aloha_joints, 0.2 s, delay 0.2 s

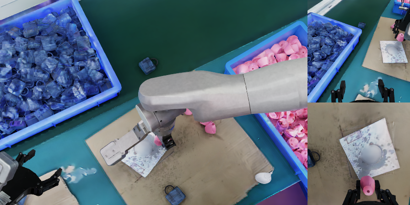R joints 77 30 -99 -98 14 62 59, 365 -95 60, 0 -2 -100, 100 9 0, 29. L joints -1 64 14 -109 -39 26 -42, 411 185 144, 41 -71 -58, -87 -50 0, 70. Camera 169 26 1011, 29 -14 -95, -45 -89 0
[-0.023, 1.112, 0.237, -1.904, -0.675, 0.457, -0.727, 1.00, 1.339, 0.525, -1.732, -1.709, 0.238, 1.074, 1.023, 0.41]

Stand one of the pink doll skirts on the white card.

[-0.023, 1.112, 0.237, -1.904, -0.675, 0.457, -0.727, 1.00, 1.354, 0.521, -1.755, -1.705, 0.274, 1.064, 0.993, 0.26]
